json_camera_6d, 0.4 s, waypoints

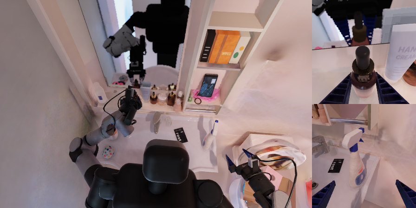R 431 266 1023, -31 -62 72, 95 -26 19, 103. L -128 -44 1146, 15 -52 84, 99 15 -8, 40. Camera 1238, 1 -53 -85
{"right": {"position": [0.431, 0.266, 1.023], "rotation": [-0.072, -0.744, -0.665, 0.948, -0.259, 0.187], "gripper": 0.103}, "left": {"position": [-0.128, -0.044, 1.146], "rotation": [0.081, -0.838, -0.539, 0.986, 0.148, -0.081], "gripper": 0.040}}

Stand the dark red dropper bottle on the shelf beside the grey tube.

{"right": {"position": [0.431, 0.266, 1.023], "rotation": [-0.072, -0.744, -0.665, 0.948, -0.259, 0.187], "gripper": 0.103}, "left": {"position": [-0.129, -0.045, 1.147], "rotation": [0.081, -0.838, -0.540, 0.986, 0.146, -0.079], "gripper": 0.056}}
